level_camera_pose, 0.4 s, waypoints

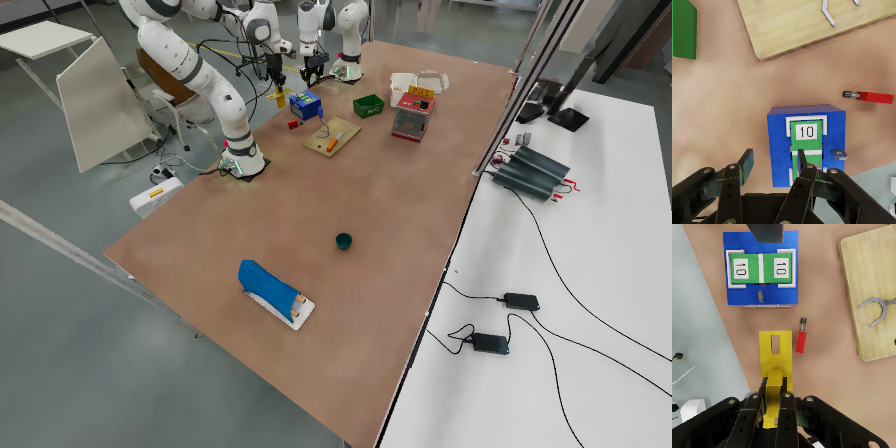R -300 679 1339, -1 100 0, 66 0 -75, 17. L -138 727 1479, -1 100 3, -80 1 -60, 54. Camera 891, -1 81 58, 100 2 0
R425670585499600500566500425017 L466682620499600503420501440054

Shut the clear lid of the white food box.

R442670606500600500566500425000 L506680625496599510412501453054
